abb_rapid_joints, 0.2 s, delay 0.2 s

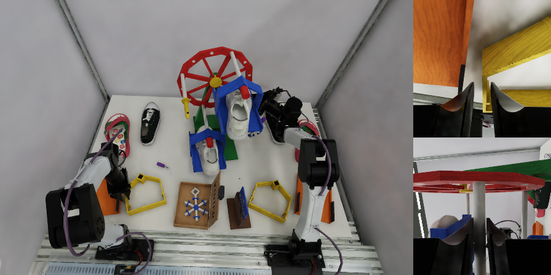R joints 2 127 86 52 -50 106, 550 -129 251, 59 80 12, -4 17 -98, 14. L joints 12 83 46 -53 -1 -8, 186 346 38, 2 0 -100, 36 -93 0, 19. Camera -127 33 931, 57 0 -82, 3 -100 3
T_ROB_R: MoveAbsJ [1.9,127.3,85.7,52.2,-50.3,105.8], vmax, fine, tool0;
T_ROB_R: g_MoveTo 14.0;
T_ROB_L: MoveAbsJ [12.4,82.7,46.1,-52.8,-1.2,-8.2], vmax, fine, tool0;
T_ROB_L: g_MoveTo 18.9;

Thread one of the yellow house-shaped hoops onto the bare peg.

T_ROB_R: g_MoveTo 0.0;
T_ROB_L: MoveAbsJ [11.8,83.2,44.2,-51.5,-1.1,-8.8], vmax, fine, tool0;
T_ROB_L: g_MoveTo 17.8;
